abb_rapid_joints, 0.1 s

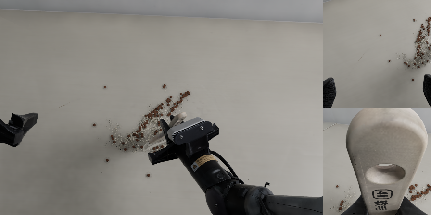R joints 59 95 -29 36 -44 -10, 283 -13 163, 79 50 -34, 50 -86 -12, 19. L joints 20 56 -54 -28 66 46, 236 285 304, 62 -24 -74, -37 -93 0, 98. Camera -9 -11 835, 44 2 -90, 5 -100 0
T_ROB_R: MoveAbsJ [58.8,95.5,-29.4,36.3,-44.3,-10.5], vmax, fine, tool0;
T_ROB_R: g_MoveTo 19.2;
T_ROB_L: MoveAbsJ [20.0,55.9,-54.3,-28.0,66.0,45.9], vmax, fine, tool0;
T_ROB_L: g_MoveTo 98.5;

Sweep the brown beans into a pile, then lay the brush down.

T_ROB_R: MoveAbsJ [73.0,94.4,-27.2,59.0,-51.2,-20.6], vmax, fine, tool0;
T_ROB_R: g_MoveTo 0.0;
T_ROB_L: g_MoveTo 98.9;
